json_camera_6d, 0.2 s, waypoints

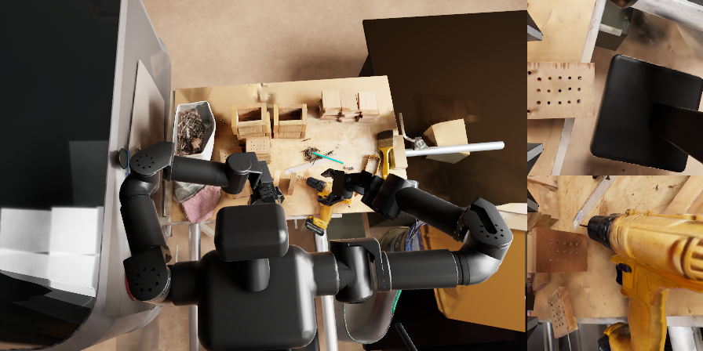R 206 46 1168, -62 11 77, -19 94 -29, 88. L 12 112 1205, 9 52 85, -95 29 -8, 88. Camera 1258, -1 -30 -95
{"right": {"position": [0.206, 0.046, 1.168], "rotation": [0.760, 0.324, 0.564, -0.186, 0.939, -0.289], "gripper": 0.088}, "left": {"position": [0.012, 0.112, 1.205], "rotation": [0.292, 0.799, -0.525, -0.952, 0.294, -0.081], "gripper": 0.088}}

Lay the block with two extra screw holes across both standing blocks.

{"right": {"position": [0.205, 0.046, 1.168], "rotation": [0.761, 0.318, 0.565, -0.178, 0.940, -0.290], "gripper": 0.088}, "left": {"position": [0.015, 0.123, 1.225], "rotation": [0.290, 0.800, -0.526, -0.953, 0.292, -0.081], "gripper": 0.088}}
